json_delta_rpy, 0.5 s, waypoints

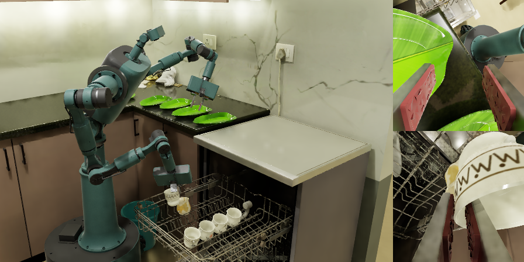R 278 -183 -175, 13 42 -90, -99 0 -14, 8. L 314 228 91, -29 -42 -86, -91 -15 38, 36. Camera 520 -1715 671, -10 93 -34, 99 10 0

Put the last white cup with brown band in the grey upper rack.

{"right": {"position": {"x": -11.2, "y": 1.1, "z": -63.6}, "rotation": {"roll": -0.9, "pitch": 0.1, "yaw": 0.5}, "grip": 0.00}, "left": {"position": {"x": 39.4, "y": 144.8, "z": 5.6}, "rotation": {"roll": 8.1, "pitch": 11.9, "yaw": 14.4}, "grip": 0.42}}
